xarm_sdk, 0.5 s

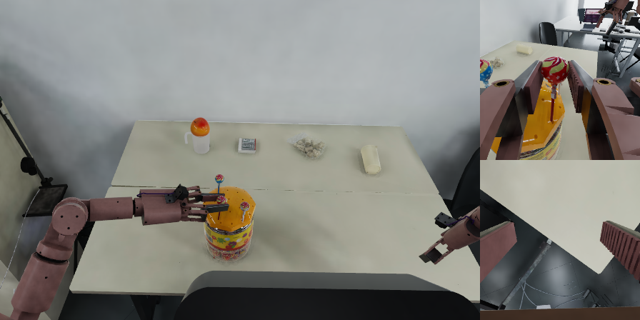R 386 -444 215, 28 1 -96, 61 -78 17, 81. L 454 86 291, 31 -91 -26, -95 -33 1, 26. Camera -80 49 935, 73 -1 -68, 1 -100 2
right.set_servo_cartesian([386.0, -443.8, 215.1, 170.2, -12.7, 40.1])
right.set_gripper_position(848)
left.set_servo_cartesian([453.8, 86.3, 290.7, 177.8, -75.1, -68.9])
left.set_gripper_position(271)

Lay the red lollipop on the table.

right.set_servo_cartesian([385.9, -443.6, 215.1, 170.2, -12.7, 40.1])
left.set_servo_cartesian([450.2, 98.6, 309.3, 180.2, -57.8, -71.5])
left.set_gripper_position(123)
